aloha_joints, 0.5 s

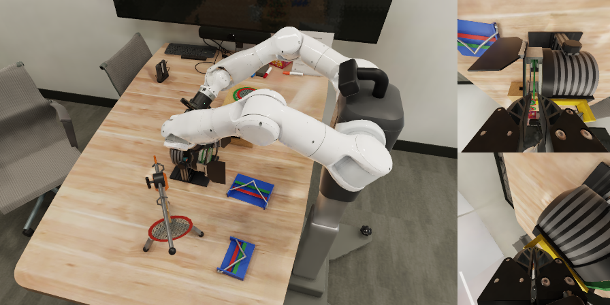R joints 14 -63 -52 -60 -134 38 -14, 611 -47 227, 37 78 -50, -64 -18 -75, 0. L joints -28 -85 75 -64 71 11 57, 515 11 210, -1 -61 -79, 100 -1 -1, 11. Camera 182 810 1042, 19 -67 -71, -96 -27 0
[-0.484, -1.476, 1.312, -1.118, 1.231, 0.197, 0.992, 0.13, 0.244, -1.103, -0.904, -1.054, -2.334, 0.662, -0.244, 0.00]

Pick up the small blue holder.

[-0.483, -1.476, 1.312, -1.119, 1.231, 0.197, 0.992, 0.13, 0.428, -0.927, -0.951, -1.342, -2.291, 0.564, -0.286, 0.49]
